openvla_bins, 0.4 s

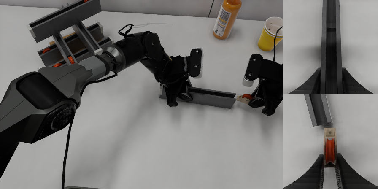R 295 15 708, -24 44 87, 40 -77 50, 13. L 127 -3 742, 58 49 65, -17 86 -49, 21. Camera 687, 0 -47 -88

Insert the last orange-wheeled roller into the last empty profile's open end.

121 128 128 135 112 97 0 128 128 128 128 128 128 0
